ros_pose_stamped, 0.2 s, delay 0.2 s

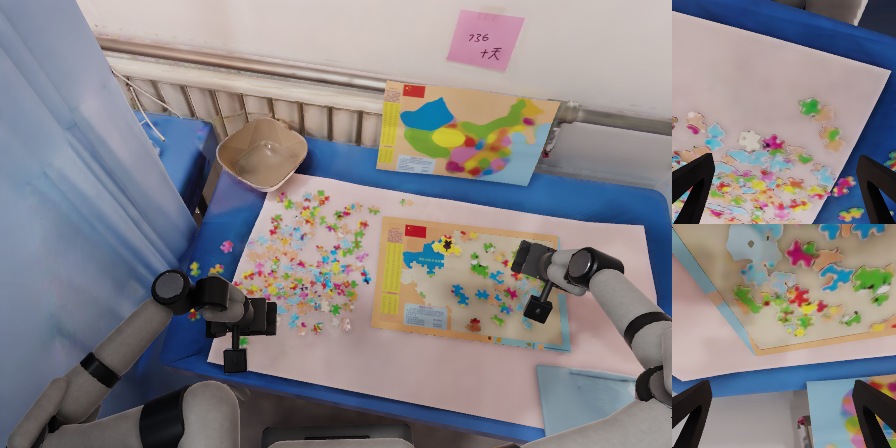R 400 -446 153, 37 -19 -91, 45 89 -1, 89. L 306 178 109, -2 -2 -100, 0 100 -2, 89. Camera -3 6 1101, 49 -2 -87, -4 -100 0
right_pose: {position: {x: 0.3996, y: -0.4458, z: 0.1533}, orientation: {x: 0.224, y: 0.951, z: -0.052, w: 0.209}}
right_gripper: {position: 0.0888}
left_pose: {position: {x: 0.3063, y: 0.1777, z: 0.1090}, orientation: {x: 0.001, y: -1.000, z: 0.009, w: 0.009}}
left_gripper: {position: 0.0893}

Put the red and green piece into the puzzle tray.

right_pose: {position: {x: 0.4026, y: -0.4490, z: 0.1567}, orientation: {x: 0.226, y: 0.948, z: -0.052, w: 0.217}}
right_gripper: {position: 0.0900}
